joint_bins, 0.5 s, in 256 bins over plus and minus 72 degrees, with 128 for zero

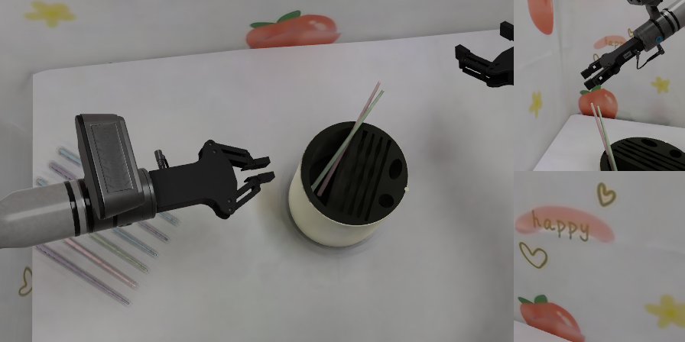R joints 12 115 -43 -114 -131 -92 147, 430 -326 260, 79 21 -58, 27 -96 1, 62. L joints -26 -98 -87 -86 77 -74 68, 326 -4 275, 6 -93 -36, -100 -8 2, 12. Camera 183 34 902, 22 -5 -97, -22 -98 0

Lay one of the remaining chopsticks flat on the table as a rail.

128 128 128 128 128 128 128 255 88 119 149 103 201 148 9 39
